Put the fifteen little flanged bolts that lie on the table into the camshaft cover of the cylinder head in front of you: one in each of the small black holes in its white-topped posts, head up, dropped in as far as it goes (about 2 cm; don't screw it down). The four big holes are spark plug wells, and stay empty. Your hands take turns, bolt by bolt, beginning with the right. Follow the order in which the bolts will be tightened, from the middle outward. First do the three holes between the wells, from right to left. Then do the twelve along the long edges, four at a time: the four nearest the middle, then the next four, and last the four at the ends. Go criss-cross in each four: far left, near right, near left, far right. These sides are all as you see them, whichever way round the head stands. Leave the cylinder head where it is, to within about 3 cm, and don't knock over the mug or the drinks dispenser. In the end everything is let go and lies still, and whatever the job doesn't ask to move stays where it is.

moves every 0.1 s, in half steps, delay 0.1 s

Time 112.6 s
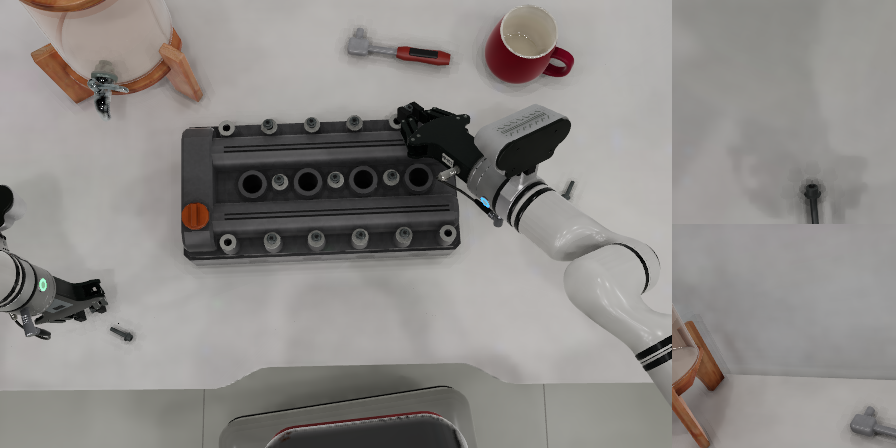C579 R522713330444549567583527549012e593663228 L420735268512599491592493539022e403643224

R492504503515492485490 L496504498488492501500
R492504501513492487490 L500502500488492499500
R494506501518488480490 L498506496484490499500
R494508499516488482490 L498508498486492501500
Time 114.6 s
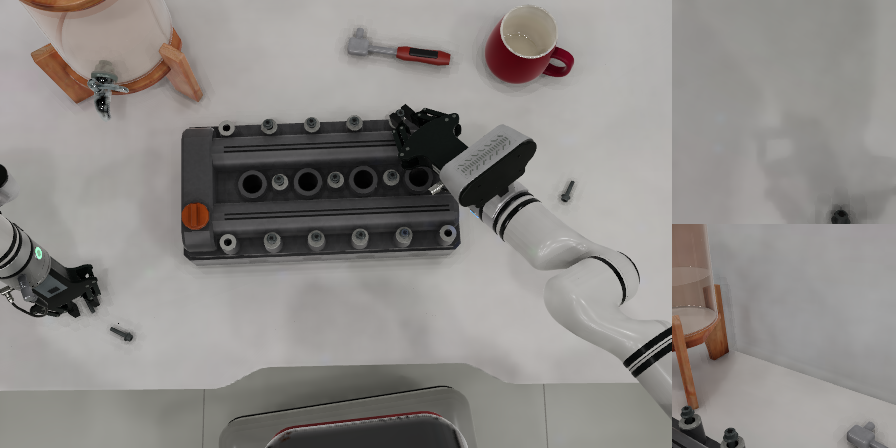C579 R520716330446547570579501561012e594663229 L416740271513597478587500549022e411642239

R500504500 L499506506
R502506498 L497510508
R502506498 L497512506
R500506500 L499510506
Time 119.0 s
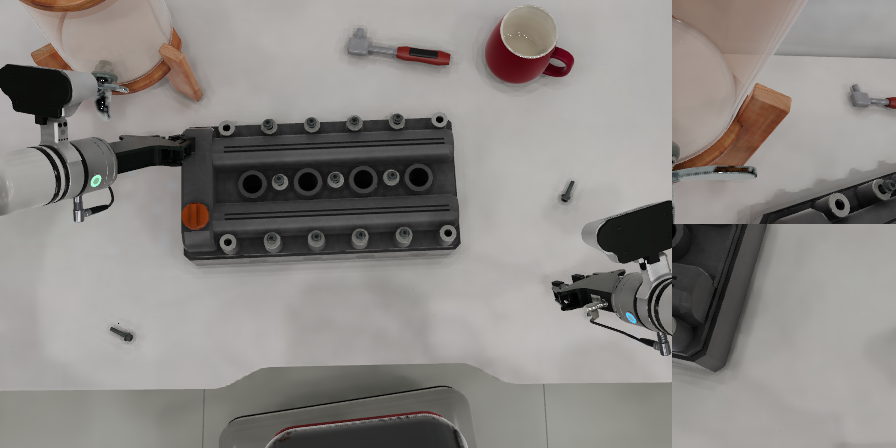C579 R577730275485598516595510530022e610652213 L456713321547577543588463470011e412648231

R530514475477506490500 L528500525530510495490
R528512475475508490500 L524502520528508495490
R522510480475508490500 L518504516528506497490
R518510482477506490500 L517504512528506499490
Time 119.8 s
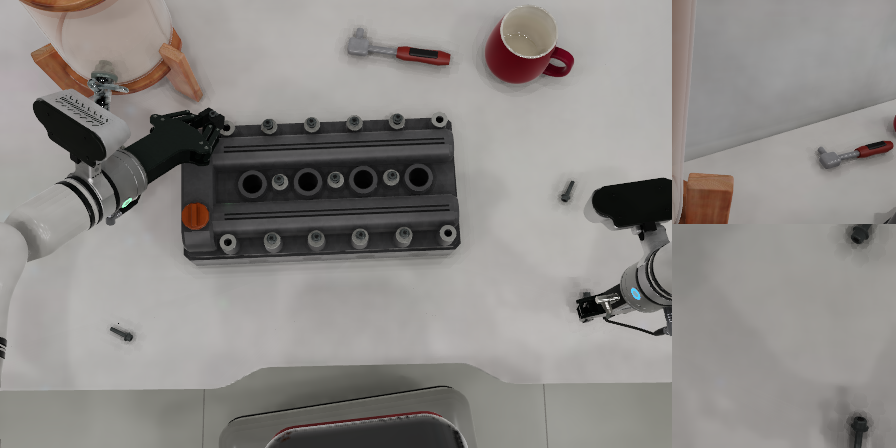C579 R585734268497599486598505517022e608652232 L464713327555554564582481446011e421660221

R505506489479506492500 L504504504526506504490
R505504491477508490500 L508512497524504502490
R503504494477508492500 L508510497524504502490
R501506494483504494500 L506510497518502500490
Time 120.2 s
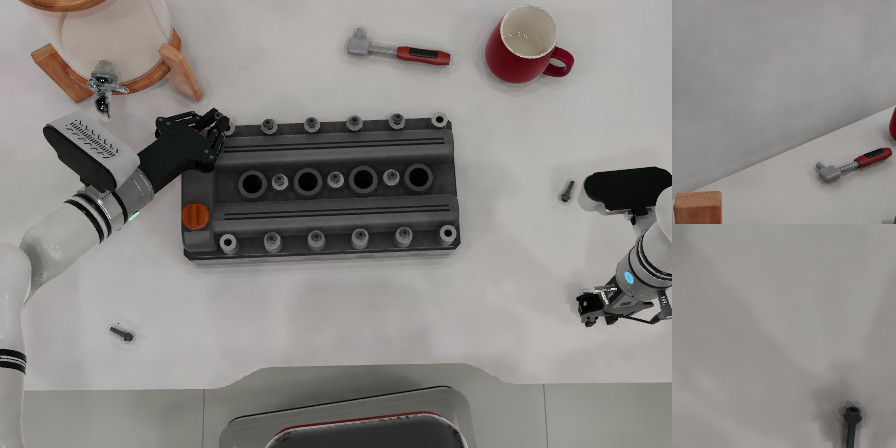C579 R587736266502596471599501511022e605652240 L464714328556543571579498439011e426663219

R502506496487502495500 L506512495510500499490
R502504496494502499500 L504506498e500500498
Le492498499
L494500501
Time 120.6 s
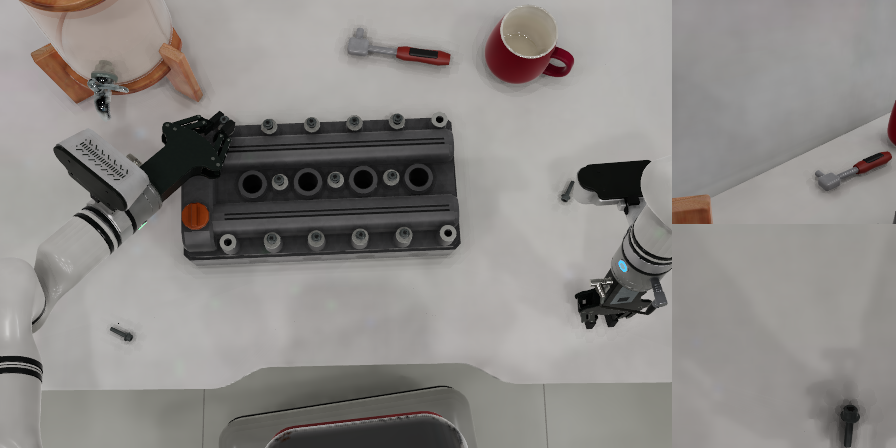C579 R587737266504594466599500510022e602651244 L466715328556540573579500439011e428664218

L494502501
hold
hold
hold
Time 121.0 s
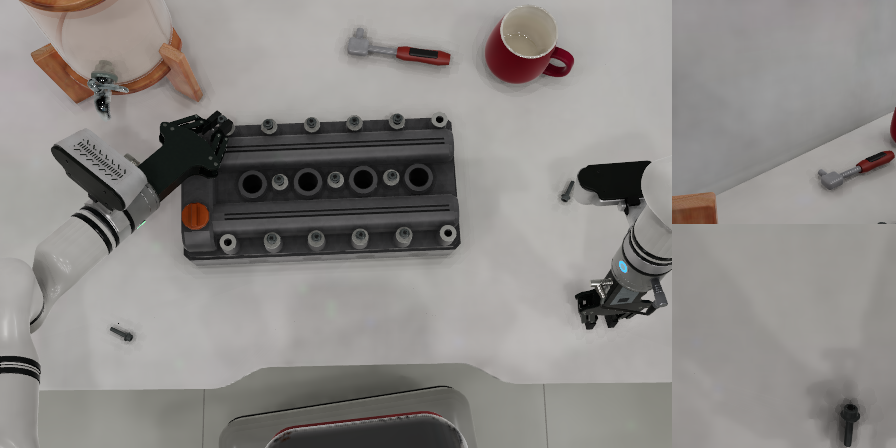C579 R587737265503594466599500510022e602651245 L465715328556540573579500439011e428664218

hold
R497504510 L500502498
R496508520
R494512527 L500504498
R496514524 L500504498
R498514520 L500504500
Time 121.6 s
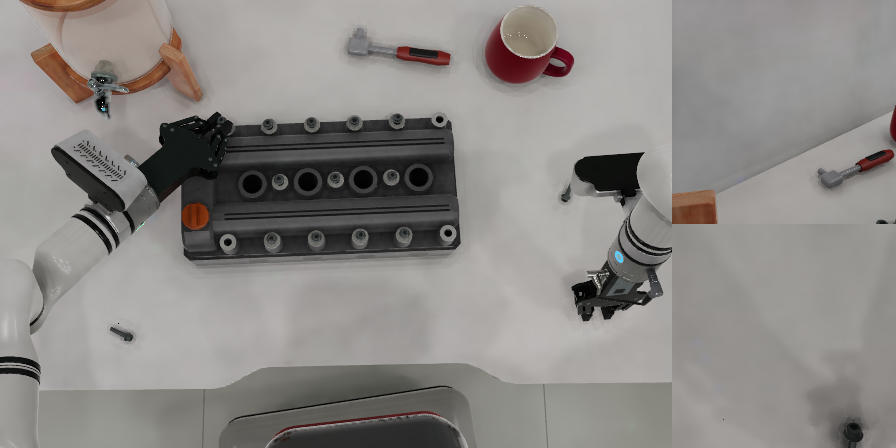C579 R587739269503594466600500510022e600651248 L465716327556540573579501439011e428664218

R497512516
R499506510 L502500502
R499506508 L502502502
R499510508 L500504500e490496503
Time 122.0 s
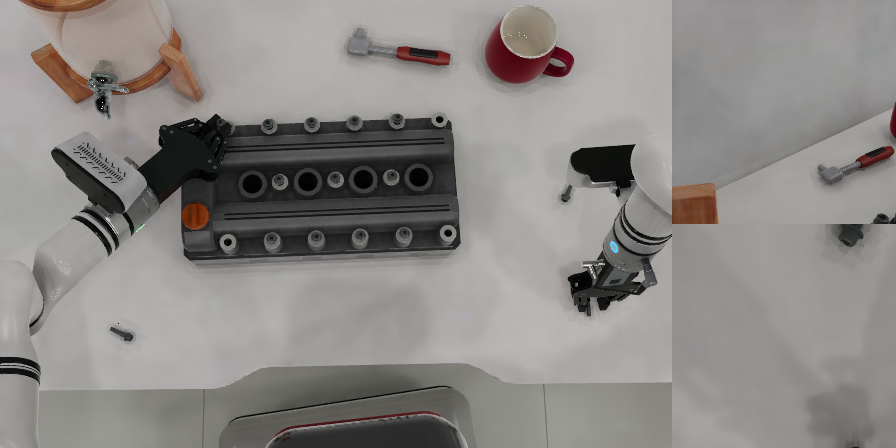C579 R586740272503594466600500510022e598651250 L464717327556540573579501439011e427664218

R499512508 L500506500e488494505
R499510506 L496508502
R500510504 L498510502
R500510502 L500512502
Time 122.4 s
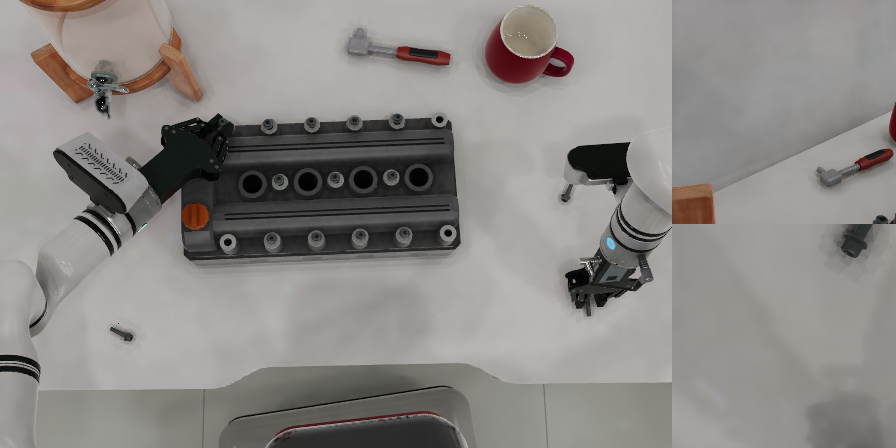C579 R586742273503594466600501510022e597651251 L465717328556539573579500439011e427663219

R500506502 L500510502
L500506500
hold
hold
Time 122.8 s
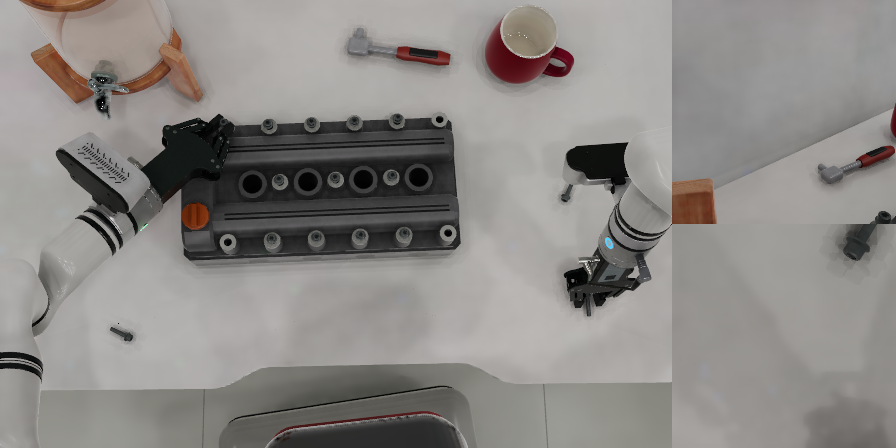C579 R586743273503594466600500510022e596651252 L465718328556540573579500439011e427663220

hold
R500502500500498500478 L500502500500500500514
R500502500500500500478 L500502500500500500512
R500500500500500500489 L500500500500500500509
R500500500500500500489
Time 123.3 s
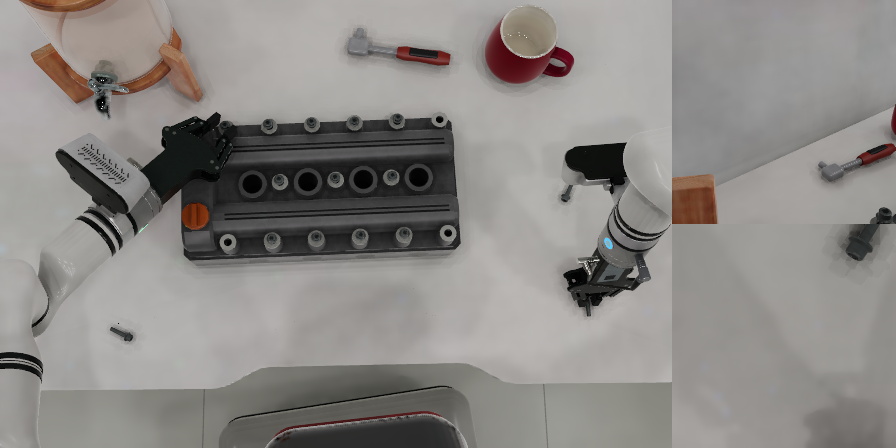C579 R586743273503594466599500510012e596651251 L465719328556540573579500439022e427663220

R498484500502500502489 L498484496498504502500
R496470500505498506490 L495472490494508505500
R490456505511496511490 L475466472489514513500
R487448507516496517490 L461470451486518519500
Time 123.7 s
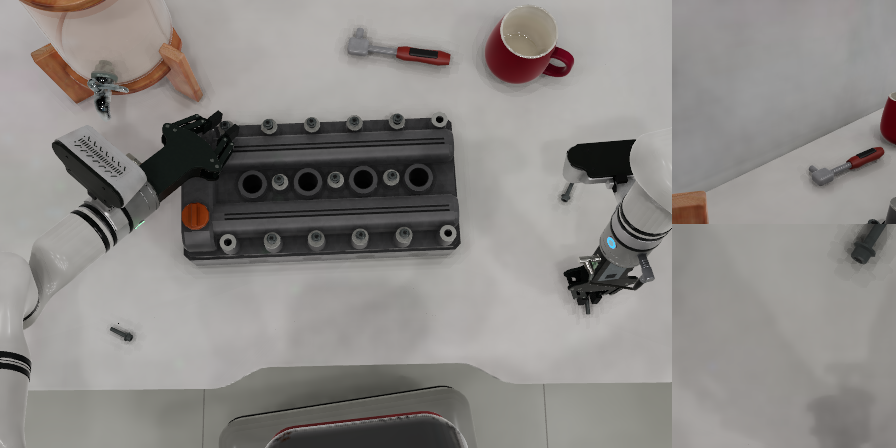C579 R584738274500595470599504512012e599650249 L465714325559545567576498435022e421660219

R490464503511498513490 L464480463492514517500
R490470505511498511490 L464494459489514515500e443458495
R477464508516496517490 L465498443484518518500e440448500
R481468508513496513490 L462492457489516515500
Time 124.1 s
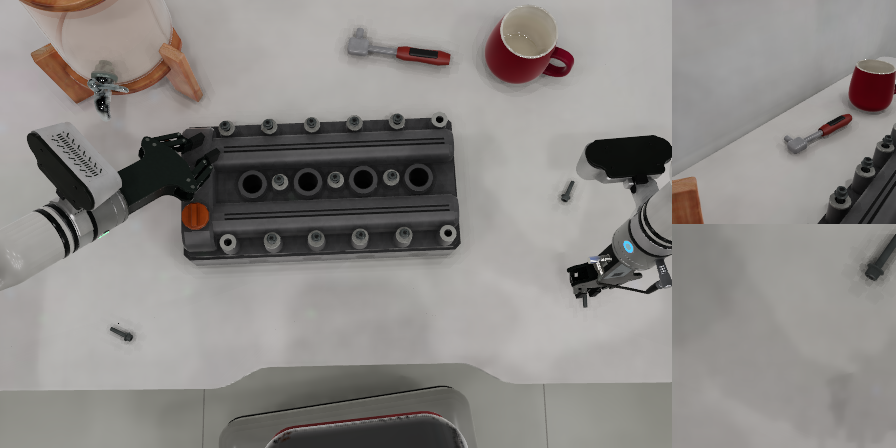C579 R580730276489597480598514515012e605650243 L458712315560557555568499427022e410653217

R480474506513496513490 L464496457490518517500
R469470513518494516490 L465502443486520519500
R475476510513496513490 L466500455490516517500
R473478511513496513490 L467506453490516517500
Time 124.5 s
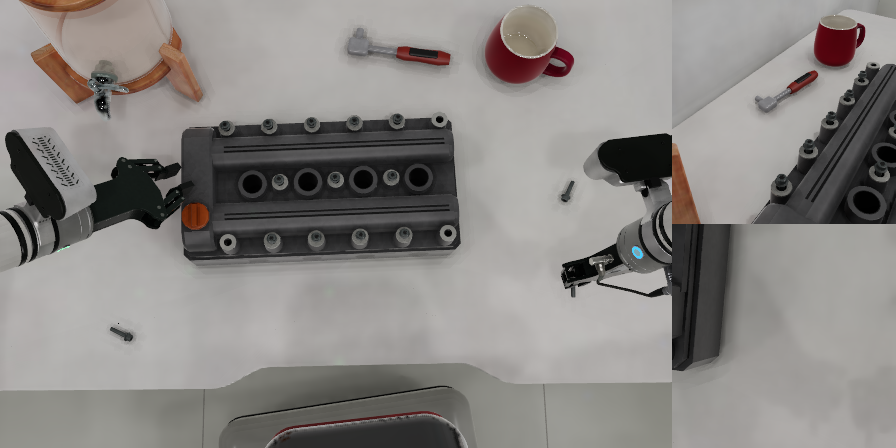C579 R574725278480597489596522520012e608650237 L452712305559568543559500419022e402645217

R467474515518496516490 L465510443488520519500
R473478513515496513490 L468508455490516517500
R471482511515496513490 L468508455490516519500
R461480516519494514490 L467512445490520521500
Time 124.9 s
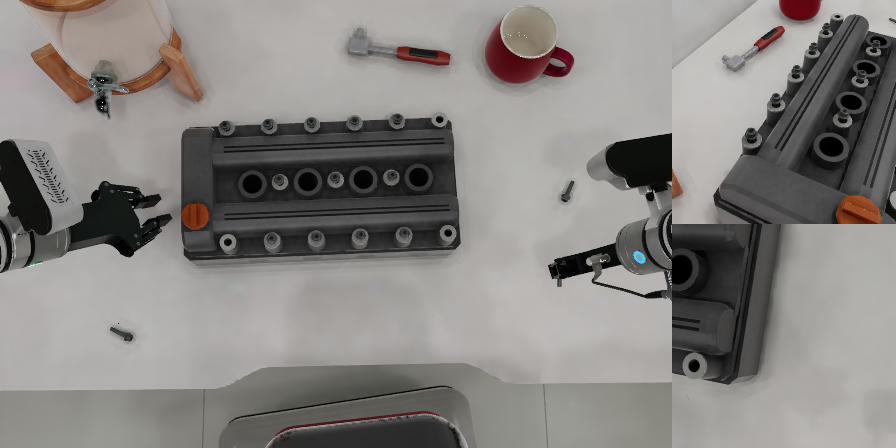C579 R569720282471596500592528526012e609651232 L446714295555578530548500412022e398639218

R467484511515496513490 L470510455492516517500
R467484511515496513490 L468514455492516519500
R461482516519496514490 L465518447492520523500
R467486511515496513490 L470514457494516519500
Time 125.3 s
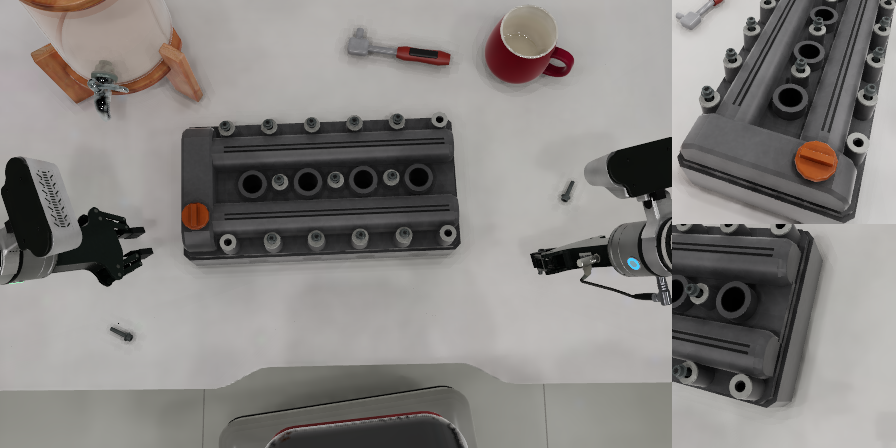C579 R561717285462592511589533533012e608653227 L439717285546587518536501407022e396634218

R465488511515496513490 L470518457494516519500
R457486516519494514490 L465526447492520525500
R465490511515496511490 L474518458494514519500
R465490511517496510490 L477516466496516518500
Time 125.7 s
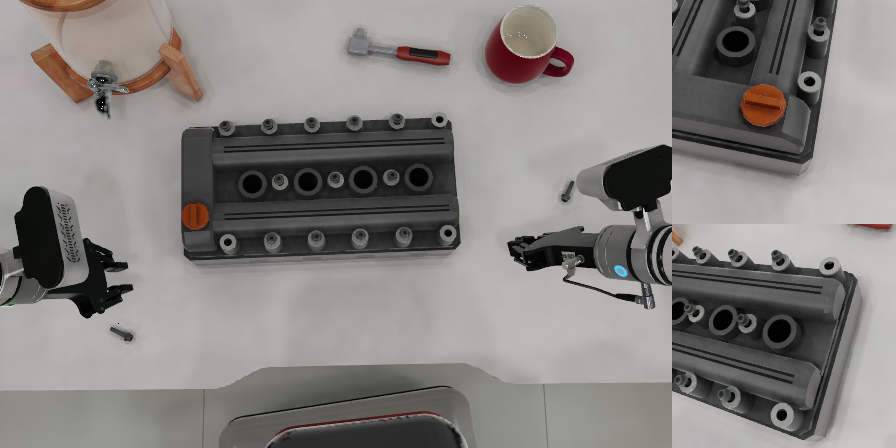C579 R554714288454587520584536540012e606656221 L434721276535593510525500403022e394631218

R454490518523492514490 L472524460494522527500
R451492515526492516490 L474526460495526531500
R455494512528494516490 L477522470497526530500
R463496509527494514490 L482522476499526530500
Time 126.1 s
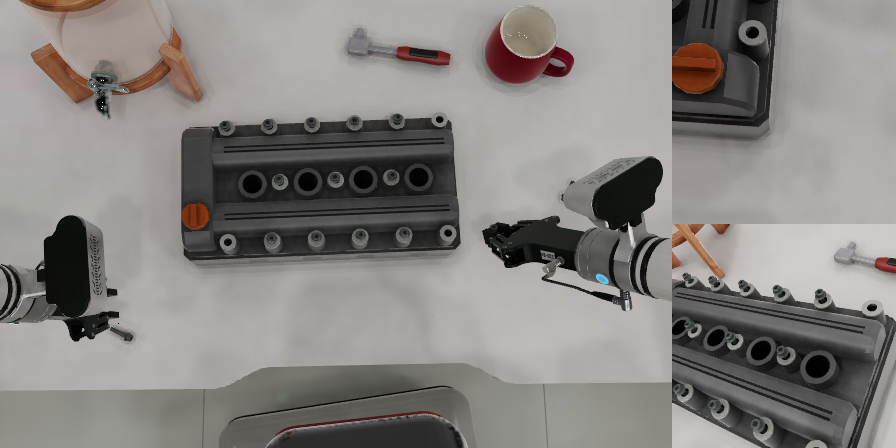C579 R545713291445577532578534553012e601659214 L428727268516599502510500400022e394630220

R467498507525492512490 L486522479499528530500
R472502507527492510490 L493520485501528528500
R476504504527492510490 L493518491503526530500
R482506502525492508490 L495516492505526530500
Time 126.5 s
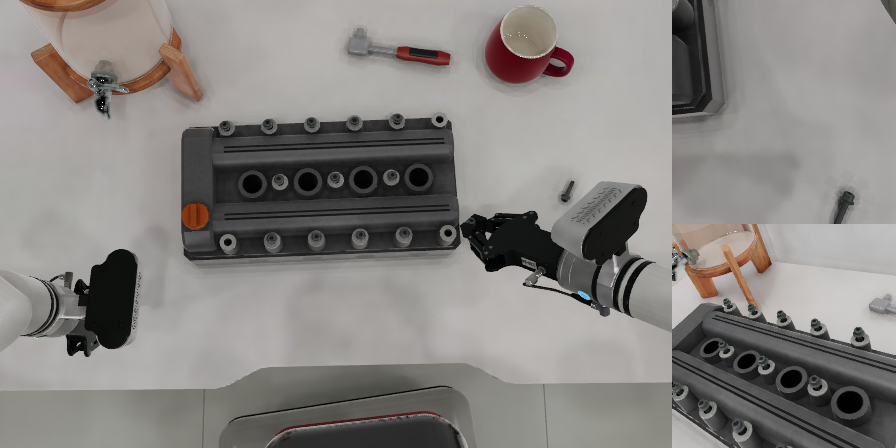C579 R539712293437565543571526565012e596661205 L425731264494600501492500400022e396632225

R484508499525492506490 L502516496505528528500
R492506499514498505490 L504508500503516516500
R494506499514498503490 L504508500503516516500
R492506499524490500490 L496510498506522526500
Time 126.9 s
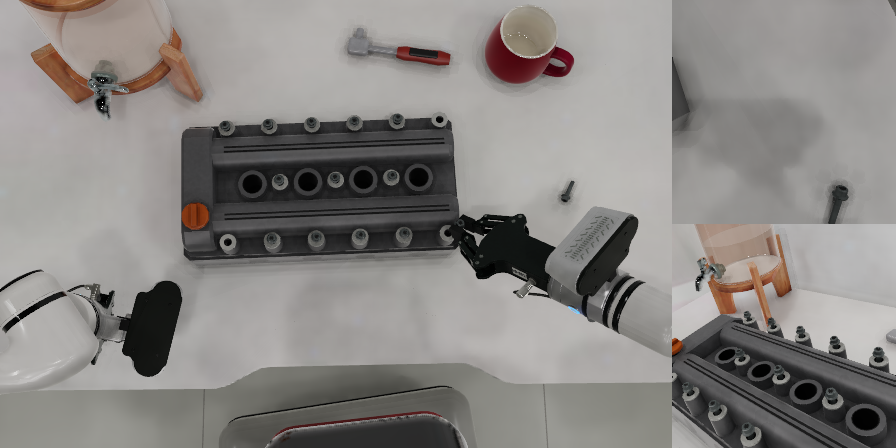C579 R537713293434557549567516573012e592662200 L423733263478597506478501403022e401637230

R491510495524490502490e495498484 L506512497507526528500
R494510497522492500490e497498488 L506510503508526525500
R500512496516494499490 L506508503508518517500
R500510498512496499490 L506508501505512512500
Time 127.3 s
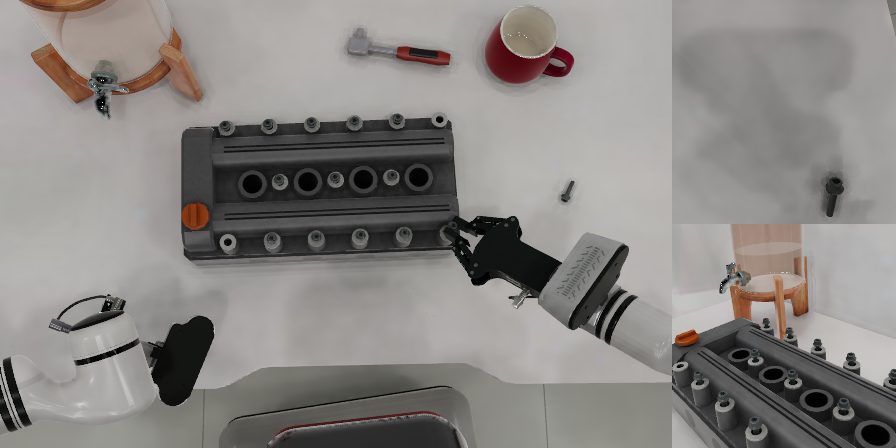C579 R536715293430549552561502579012e591662198 L424736263463592515462500407022e406642233

R500506498 L504504502503506506500
hold
hold
hold
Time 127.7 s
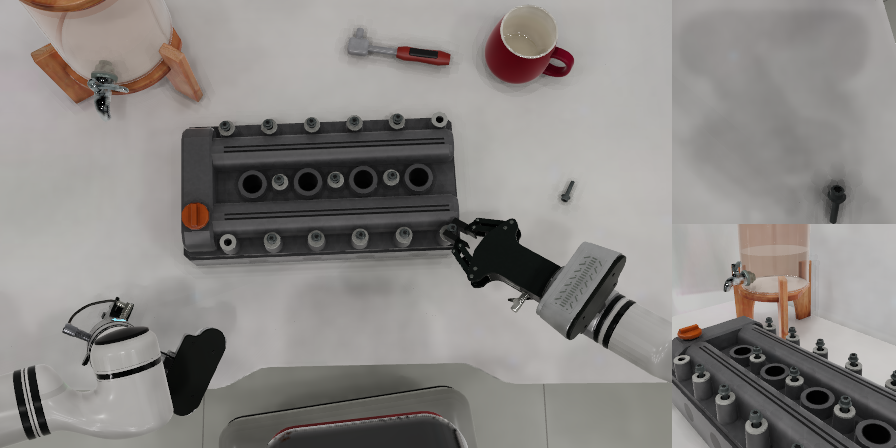C579 R535716293430548553561500580012e590662197 L424736263461591517460500408022e409644233

hold
L504504498
R502502500 L510508495
L515512491
R500502500 L513512491
R500502500e514494503 L513514493
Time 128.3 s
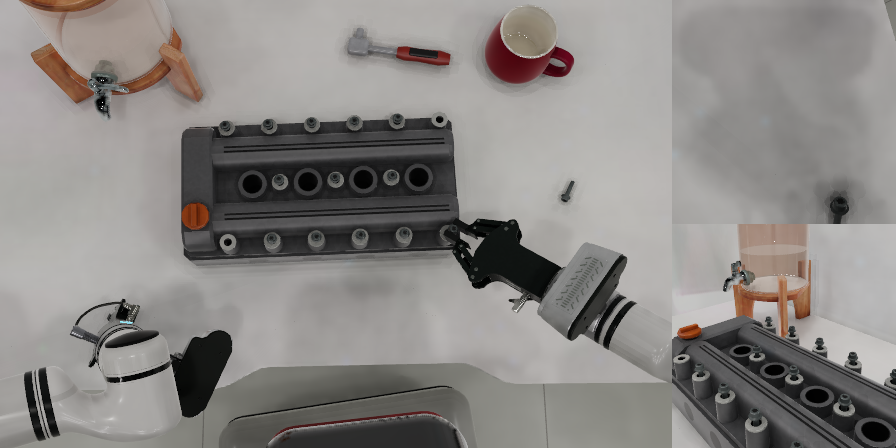C579 R536716292430548553561500579012e590662197 L427738262461591517460500409022e410646234

R500504500e518494502 L511514493
R504504500 L507510493
R504506500 L505510493
R504508500 L505512493
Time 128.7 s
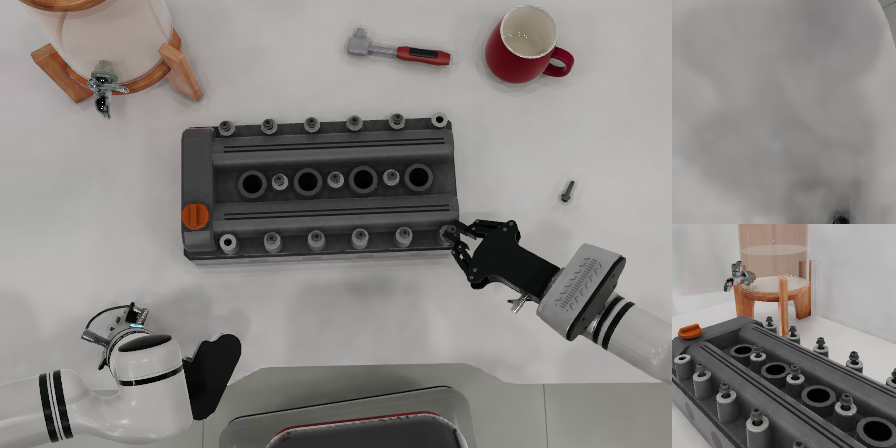C579 R536717292430548553561500580012e591661197 L428740262461590517460500408022e412648234

R502508500 L507512493
R500508500 L506512495
R500510502 L504512496
R500510502e511498507 L502512496
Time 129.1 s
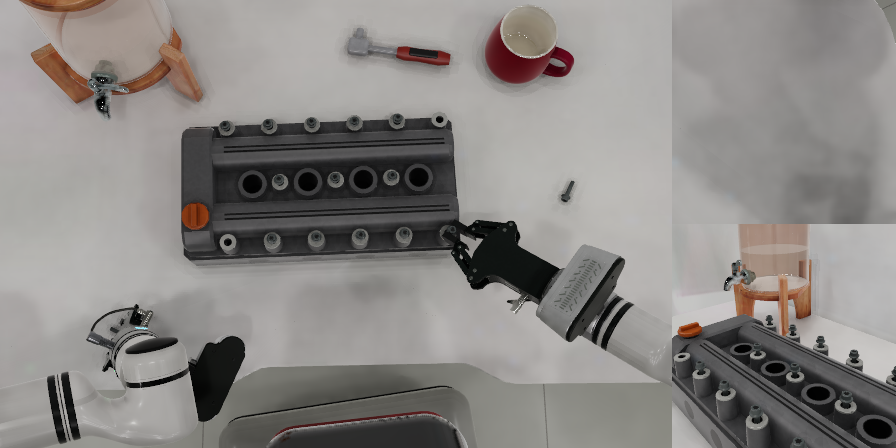C579 R535718292430547553561500579012e592661198 L429742261461590517460500408022e413649233

R500508502e513496505 L502508498
L502504498
hold
hold
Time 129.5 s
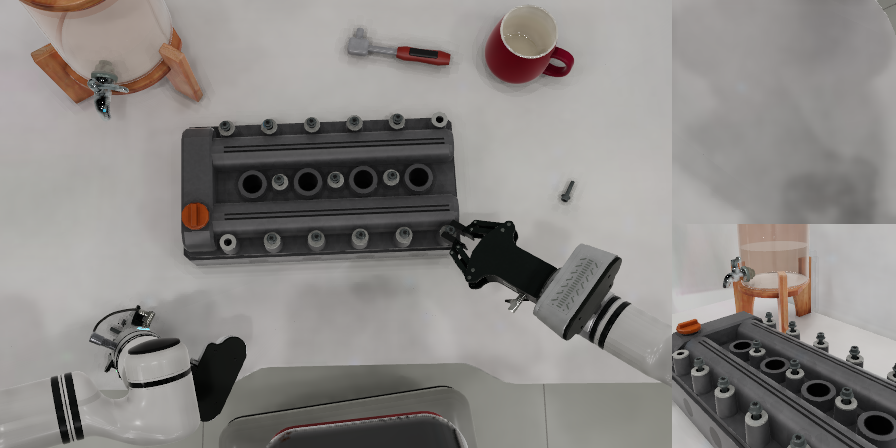C579 R535719293430548553561500579012e592661198 L429743261461590517460500408022e414649233

hold
R500500500500500500514 L500502498500500500478
R500500500500500500512 L500502498500500500478
R500500500500500500509 L500500498500500500489
L500500498500500500489
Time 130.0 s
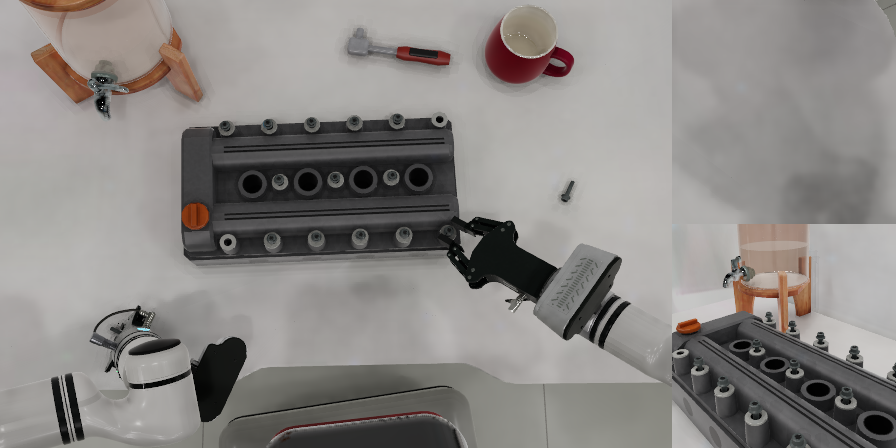C579 R535719293430548553561500580022e593661198 L429743261461590517460500408011e413649233

R504486502502496496500 L502484500502498496489
R506472503501492492500 L502470502503496492490
R523464512504484484500 L505454510508488483490
R538466519508478475500 L509448511510482477490
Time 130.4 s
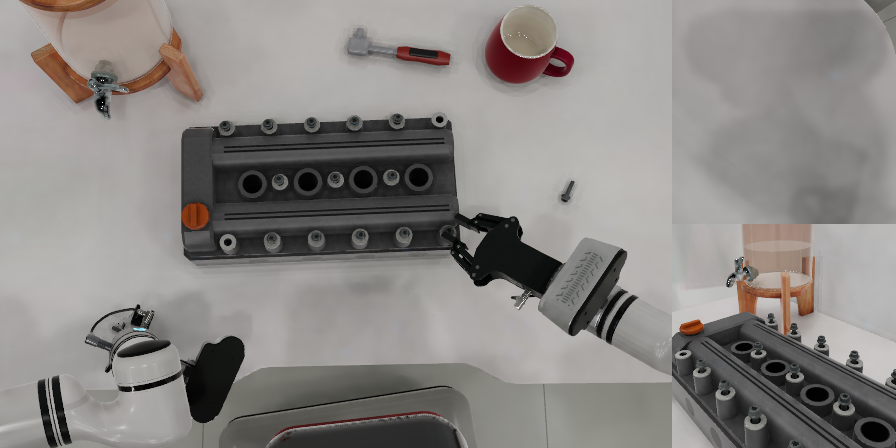C579 R537715293430551550556497583022e598659202 L431738262467593519464506407011e409646231

R549478526509474469500 L516448517512480473490
R551488525507470469500 L518452518511480471490
R555496527507472469500 L522456520511480469490
R555500529507472469500 L524458520511478469490
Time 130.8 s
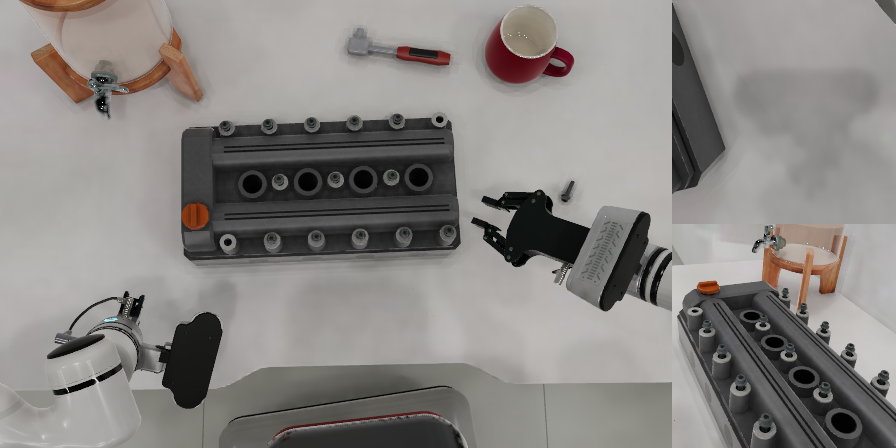C579 R547711299433563540538482591022e609653213 L436728266485596523480520404011e401640225

R555506527507472469500 L530462521509478469490
R555508529507474469500 L532466523509480469490
R555514527505474469500 L532468525509480469490
R553516527505472469500 L532470523507478469490
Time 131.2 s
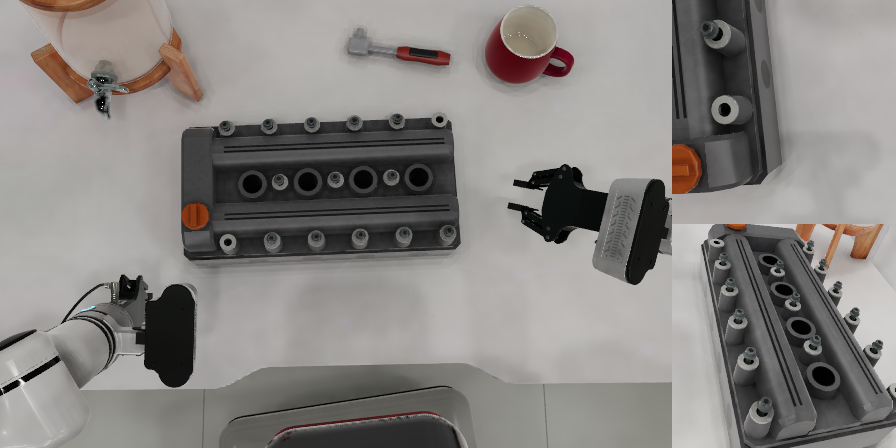C579 R558714304441575531514472595022e614647225 L443721271503596529501529404011e397636218

R553518529507474469500 L534474525507478469490
R551520527507474469500 L537476527509478469490
R551524525505474469500 L537480527507476469490
R549524526505474471500 L537482527507474469490
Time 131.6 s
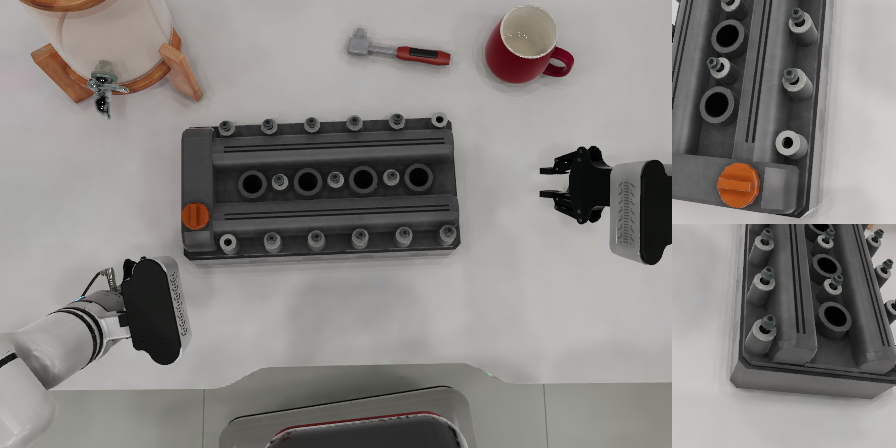C579 R568718309453585525489467594022e615642236 L450716277519591536523532408011e396637211

R547528526505474471500 L539484527507474469490e518536460
R546532524505474469500 L541486526507474471490
R538530523507474469500 L540492524507474471490
R532528519507474471500 L539492527509472471490
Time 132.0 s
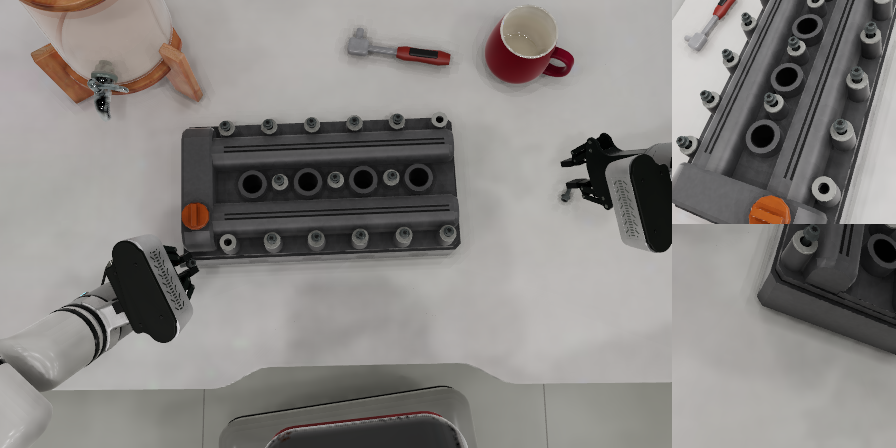C579 R578725314468593521464468587022e613639245 L459713282530584546546529416011e400643203

R524526516507474471500 L528496523508470473490
R519526512505474471500 L526498520508472473490
R511524509507472471500 L522502516508470475490
R507522509507472471500 L517504514508468475490
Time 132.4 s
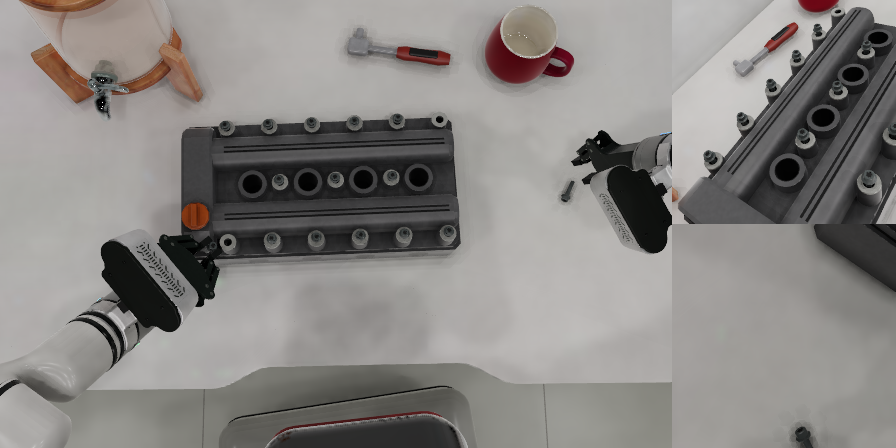C579 R583730316485597521442474577022e611638249 L464712287534575557568523430011e408651193

R503520506506472473500 L515504511510468475490
R501516506508474473500 L511506509510470477490
R498508504504484484500 L506506503505482486490
R494508503504482484500 L504504504505480486490e555516463
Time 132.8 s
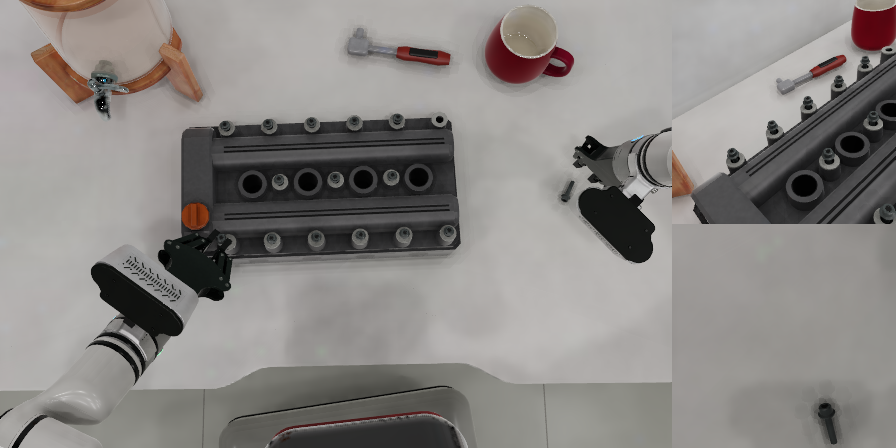C579 R584733317498597523426483565022e608639252 L466713289532567567582515445011e421657182

R500510502506478475500 L505504506508472479490e574516451
R496512498506474473500 L502510502508468475490
R494510503506474475500 L500510500508470477490
R496510500504480482500 L498510500507478485490
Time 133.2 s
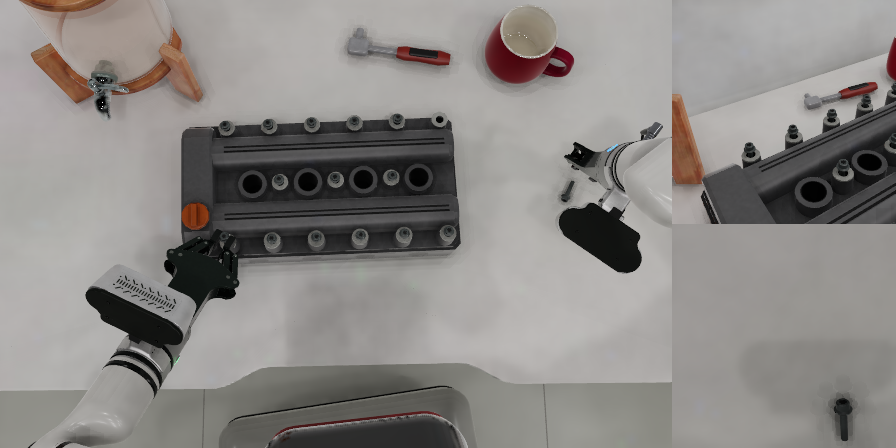C579 R586735318512595528414496551022e606640253 L467714289528558577593504463011e431658175

R496510498503486486500 L498510500505486489490
R496506498501494492500 L498506500501492494490
R494502499 L500502500
hold
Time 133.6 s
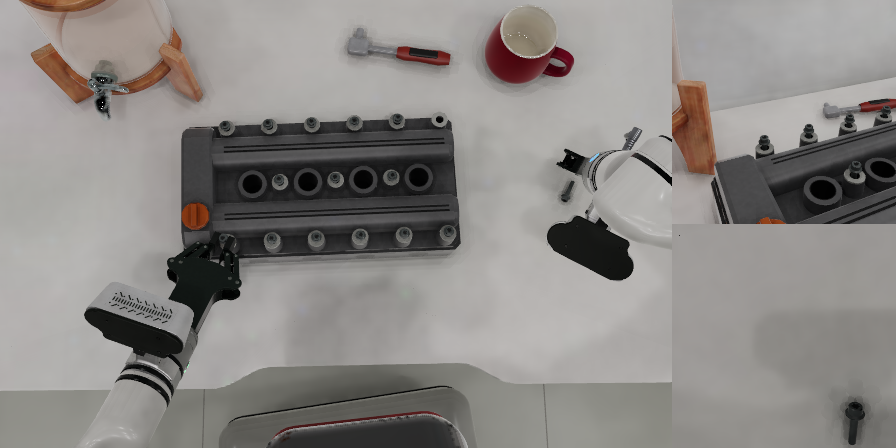C579 R585737318516594530411500546022e604641254 L467716289525555580595500470011e436658172

hold
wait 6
R495506492 L498500500500502502490
R490510483 L498502498
R488514475 L498504498
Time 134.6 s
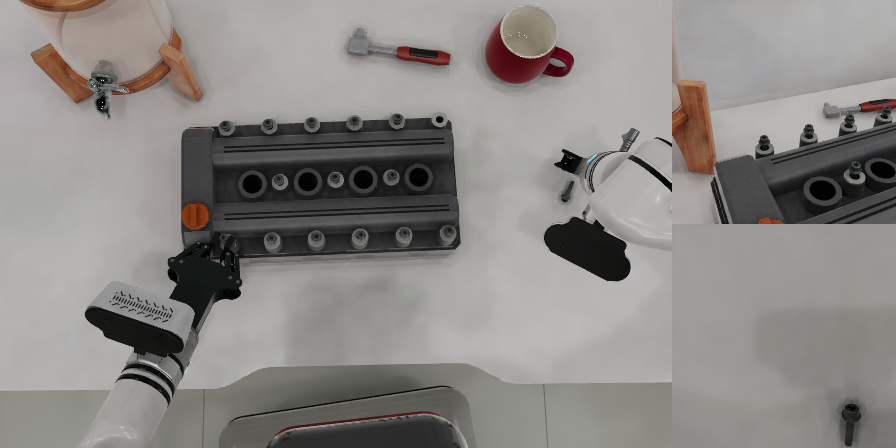C579 R584737316516594531411500546022e604642254 L466716289525555579595501469011e437659172

R490514477 L500504500
R490514481 L502506500
R493512485 L502504500
R495508490
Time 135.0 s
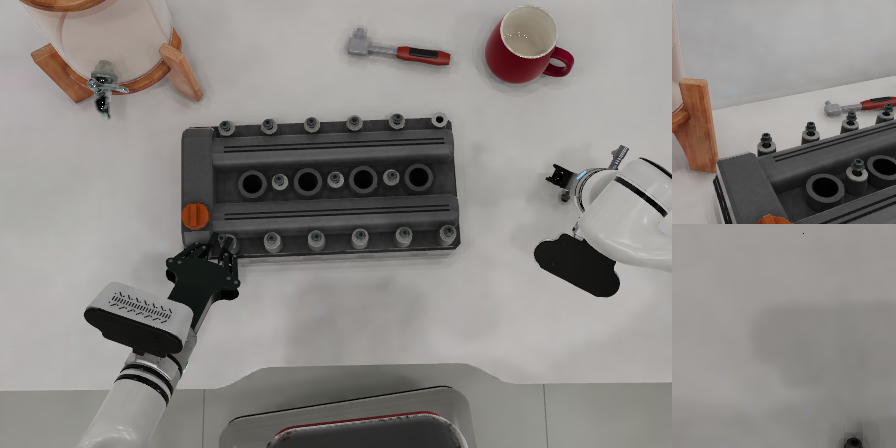C579 R582740313516594531411500546022e604644252 L466717289525555580595501470011e436658172

R497508492 L502504498
R497510492 L502508496
R497512492 L502510498
R497512494 L502510500
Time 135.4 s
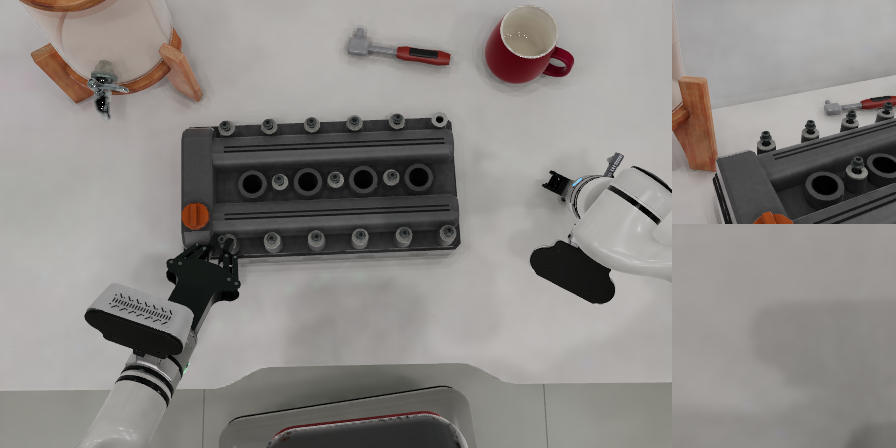C579 R581741311516594531411500546022e604645251 L466717289525555580595501470011e436658172

R498510496 L502510502
R500510498 L502512502
R500508500 L502510500
R502504500 L502506498
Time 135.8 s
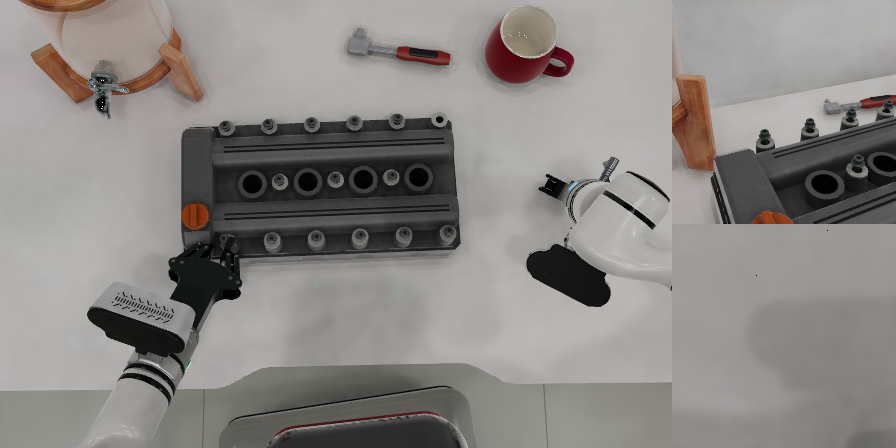C579 R581743311516594531411500546022e603646251 L466719290525555580595501469011e436659173

hold
hold
R500502500500500500478 L500502500500500500514
R500502500500500500478 L500502500500500500512
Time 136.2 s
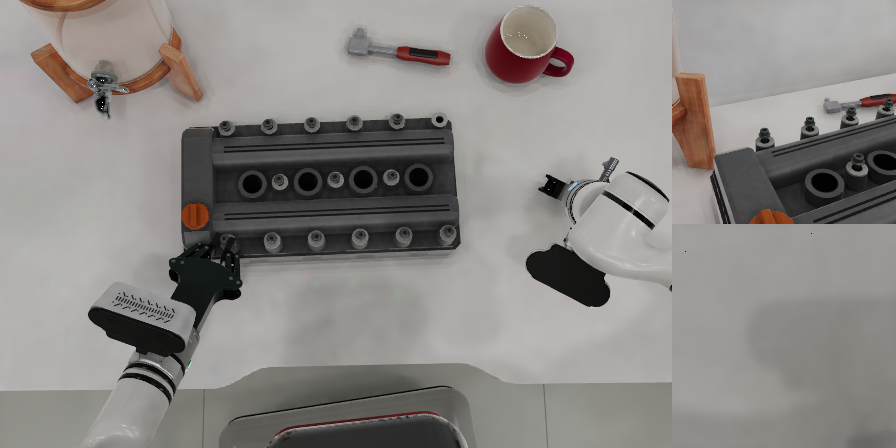C579 R581743311516594531411500546012e603646251 L466719290525555580595501469013e436659173

R500500500500500500489 L502502500500500500509
R500500500500500502489
R498484500498504504489 L500492500
R496470500497508508490 L498484498498502500500
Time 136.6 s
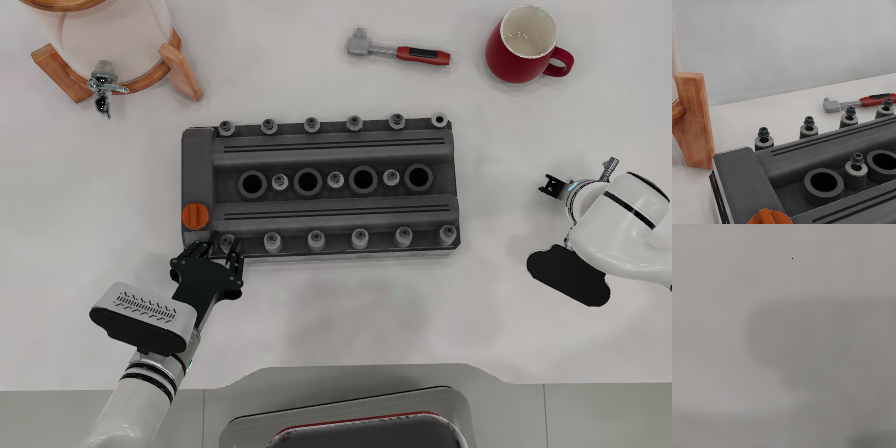C579 R581743310515594529412499547012e604645251 L467719289525555579595501469022e435659173

R489454509497514516490 L496478496494504499500
R481444512496520522490 L495478494490506499500
R473444515494524527490 L495478494490508499500
R469448517494526527490 L497480494490508499500
